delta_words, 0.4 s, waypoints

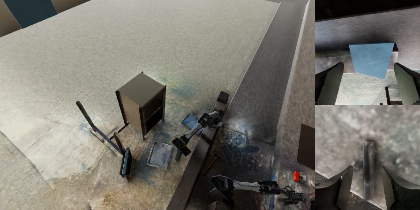R 1193 1718 227, 62 78 4, 6 0 -100, 50. L 656 1667 1001, 15 98 -10, -63 2 -78, 87. Camera 1971, 0 79 62, 100 0 0

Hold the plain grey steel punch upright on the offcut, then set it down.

R tipaway 0 close 1 L left 1 down 6 tipaway 0 close 16
